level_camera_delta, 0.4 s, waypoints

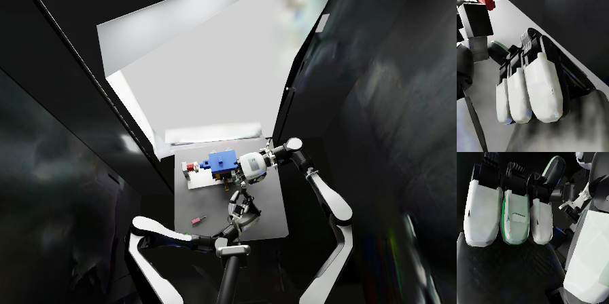R 46 1026 351, -13 72 -68, 94 31 15, 30, tips 47 96 70, 52 43 77, 23 78 2, 36 76 -13, 48 75 -28. L 32 1084 323, -23 28 93, 93 34 13, 16, tips 30 -96 63, 34 -58 69, 9 -85 -1, 27 -83 -16, 40 -82 -29. Camera 1189, -2 90 43, 100 2 0

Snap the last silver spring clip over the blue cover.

R494527476501500502497t500500500l500500500 L499498500501500500484t500499500i500500500
